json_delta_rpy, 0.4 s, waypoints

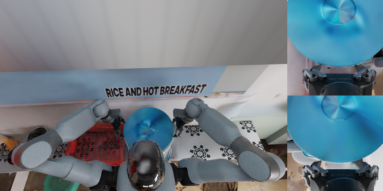R 275 -197 398, 2 25 -97, 100 -8 -1, 97. L 300 122 381, -3 -36 -93, -100 6 1, 94. Camera -120 9 1395, 56 -2 -83, -5 -100 -1

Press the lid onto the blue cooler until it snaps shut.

{"right": {"position": {"x": -3.8, "y": 7.6, "z": -8.7}, "rotation": {"roll": 2.1, "pitch": 0.4, "yaw": 0.8}, "grip": 0.93}, "left": {"position": {"x": -3.2, "y": -7.3, "z": -5.7}, "rotation": {"roll": -1.5, "pitch": 0.5, "yaw": -0.5}, "grip": 0.91}}
